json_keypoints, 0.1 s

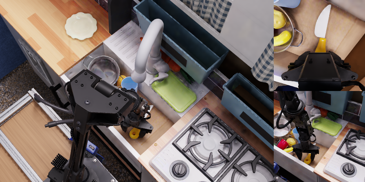R 214 41 -57, -7 -3 -100, 43 -90 0, 40. Camera 26 -168 844, 28 29 -92, 73 -69 0
{"arm": {"points": [222.4, 44.7, 62.5, 200.6, 67.8, -57.0, 226.6, 13.9, -57.2]}}

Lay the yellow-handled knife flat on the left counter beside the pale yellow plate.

{"arm": {"points": [223.9, 44.9, 61.6, 202.6, 68.1, -58.0, 228.8, 13.8, -58.1]}}
